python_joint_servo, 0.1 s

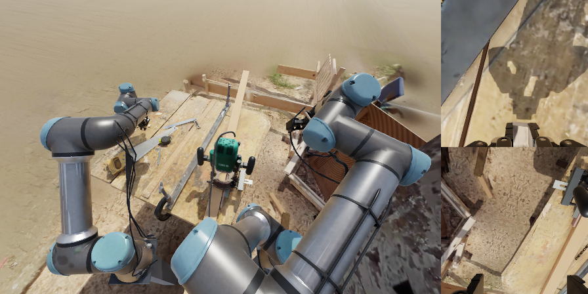R joints 45 -126 110 -94 -71 -41, 372 -368 427, 46 0 -89, 0 100 0, 87. L joints 92 -42 65 -113 -90 11, 772 460 44, 0 0 -100, 15 99 0, 19. Camera -127 -39 923, 64 -2 -77, -1 -100 2
right.servo_j([0.790, -2.194, 1.914, -1.638, -1.244, -0.723])
right.gripper.move(0.087)
left.servo_j([1.600, -0.735, 1.132, -1.969, -1.574, 0.185])
left.gripper.move(0.019)

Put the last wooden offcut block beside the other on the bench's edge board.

right.gripper.move(0.088)
left.servo_j([1.603, -0.720, 1.113, -1.960, -1.576, 0.179])
left.gripper.move(0.000)
